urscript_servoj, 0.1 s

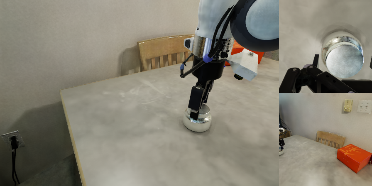R joints 27 32 1 -115 -1 147 -1, 533 280 56, -1 -1 -100, -47 88 0, 88. Camera 262 627 353, 76 -41 -51, -48 -88 -1
servoj([0.4701, 0.5517, 0.0137, -2.0077, -0.0244, 2.5654, -0.0239])
rq_move(0)

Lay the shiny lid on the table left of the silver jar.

servoj([0.4720, 0.5453, 0.0107, -2.0156, -0.0256, 2.5770, -0.0184])
